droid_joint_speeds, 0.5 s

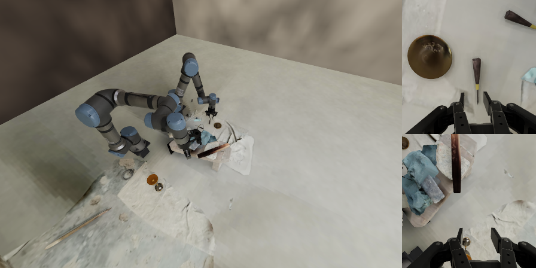R joints -77 -99 -75 -92 93 -37, 588 -283 510, 6 7 -100, 77 -64 0, 53. L joints -49 -115 -139 -15 90 112, 384 459 53, 1 0 -100, -94 -33 -1, 38. Camera 865 -590 1245, -31 52 -80, 86 51 0

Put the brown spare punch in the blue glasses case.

[0.00, 0.00, 0.00, 0.00, 0.00, 0.00, 0.39, -0.08, -0.02, -0.01, 0.01, 0.00, -0.10, 0.58]
